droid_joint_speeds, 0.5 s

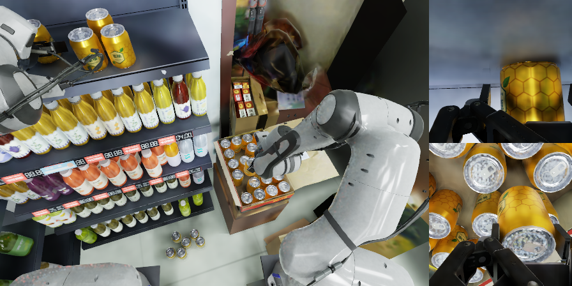R joints -24 49 16 -131 -26 184 -46, 503 -238 -612, 13 22 -97, -84 55 1, 63. L joints -1 -27 14 -142 -2 174 9, 574 411 29, 86 12 -50, -12 99 2, 89. Camera -21 -4 410, 55 -5 -84, -8 -100 0

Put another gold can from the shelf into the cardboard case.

[0.06, 0.15, -0.06, 0.11, 0.00, 0.06, -0.01, 0.74, -0.02, -0.01, 0.02, 0.00, 0.00, -0.02, 0.02, 0.45]
